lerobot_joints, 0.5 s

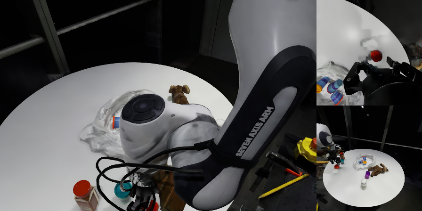R joints 17 26 14 -134 -19 159 35, 425 277 55, -1 0 -100, -20 98 0, 73. Camera 254 444 608, 49 -58 -65, -77 -64 0
{"j1.pos": 16.6, "j2.pos": 26.5, "j3.pos": 13.6, "j4.pos": -133.7, "j5.pos": -19.0, "j6.pos": 159.3, "j7.pos": 34.7, "grip.pos": 83}

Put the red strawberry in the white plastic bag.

{"j1.pos": 19.5, "j2.pos": 32.2, "j3.pos": 10.3, "j4.pos": -131.3, "j5.pos": -21.6, "j6.pos": 163.0, "j7.pos": 37.0, "grip.pos": 37}
